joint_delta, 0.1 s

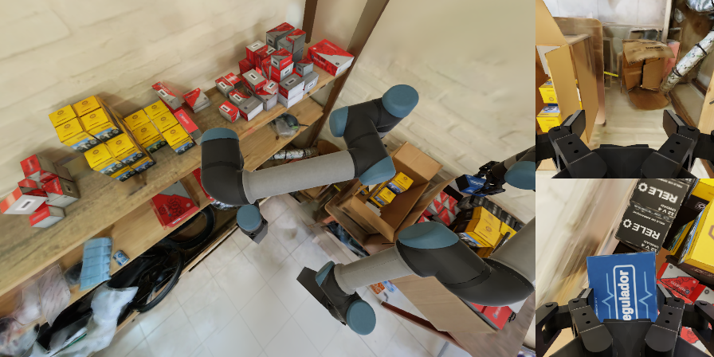R joints -195 -56 47 -86 -98 55, 747 -396 365, 6 -17 -98, -94 -34 0, 64. L joints -221 -95 82 -88 -82 146, 480 104 472, 24 -3 -97, 12 99 0, 85. Camera -56 142 1049, 30 25 -92, 65 -76 1

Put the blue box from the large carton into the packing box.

R500498500499501501501 L500500500500500500501
